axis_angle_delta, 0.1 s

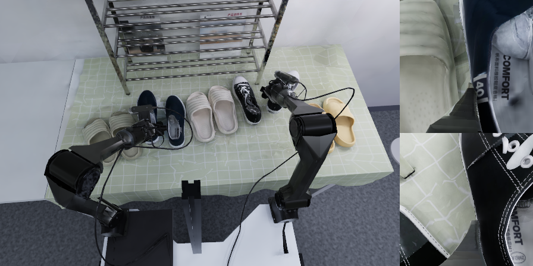R 436 -366 83, 38 -37 -84, -64 -77 5, 65. L 324 183 84, 51 9 -86, 10 -99 -4, 66. Camera -148 11 907, 47 -3 -88, -7 -100 0

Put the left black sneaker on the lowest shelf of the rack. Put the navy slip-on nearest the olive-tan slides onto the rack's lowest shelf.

right position: 0.4 0.3 1.7; rotation: -0.21 -0.87 0.44 2.3; gripper: 2.5
left position: 0.4 -0.5 1.1; rotation: -0.53 -0.80 -0.28 1.8; gripper: 2.6
